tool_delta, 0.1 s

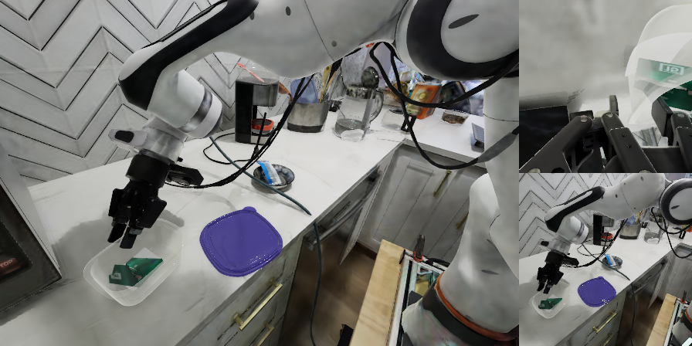R -242 346 289, -21 67 -71, 86 -21 -46, 38. Camera 408, 3 53 85, 100 -6 0

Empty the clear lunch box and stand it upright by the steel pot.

R506499504503501500501
